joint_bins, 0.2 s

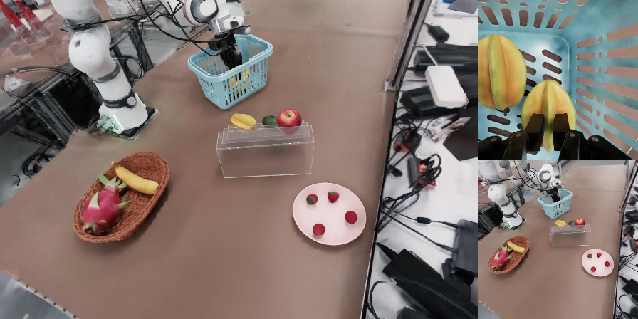R joints 36 7 8 -143 -33 150 11, 369 315 89, 23 -13 -97, 85 -45 26, 10. Camera 881 -603 739, -36 56 -75, 91 40 -13

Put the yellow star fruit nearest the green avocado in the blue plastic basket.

128 132 127 129 125 131 131 14
